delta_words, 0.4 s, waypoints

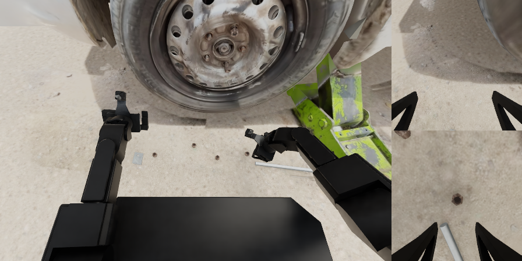R 264 696 296, -22 97 13, 50 0 87, 49. L -242 533 379, -8 56 82, 99 11 3, 99. Base. Camera 761, 0 87 50, 100 0 0

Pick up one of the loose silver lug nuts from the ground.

R left 2 down 4 tipaway 0 open 1 L right 0 tipaway 0 B500500500
